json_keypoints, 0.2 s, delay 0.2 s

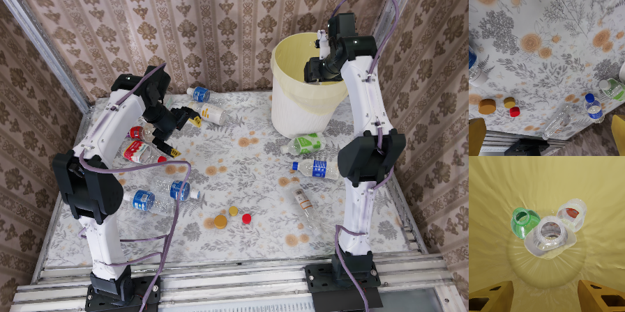R 539 -306 273, 59 1 -81, 0 -100 -1, 46. L 385 111 198, 2 -45 -90, 73 -61 32, 92. Camera -117 -11 860, 54 -2 -84, -7 -100 -2
{"right": {"points": [468.3, -307.3, 369.7, 539.4, -273.2, 273.2, 539.6, -339.5, 272.8]}, "left": {"points": [382.7, 164.3, 305.1, 426.1, 76.9, 215.7, 344.6, 144.8, 179.8]}}

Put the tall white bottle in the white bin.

{"right": {"points": [372.0, -308.8, 453.6, 460.2, -265.9, 377.0, 467.1, -332.0, 376.6]}, "left": {"points": [382.6, 164.4, 305.3, 426.6, 76.6, 216.1, 344.4, 145.1, 179.7]}}
